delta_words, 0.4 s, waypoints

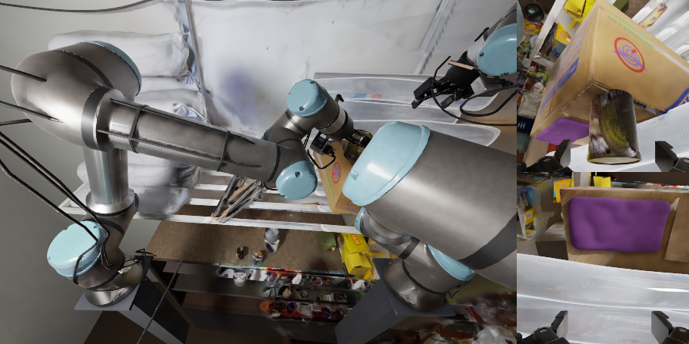R 537 254 620, 2 88 48, -100 1 2, 87. L 302 333 551, 67 60 44, -55 0 84, 88. Camera 1236, -1 65 76, 100 1 0

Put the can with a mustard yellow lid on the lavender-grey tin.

L up 9 away 5 tipaway 1
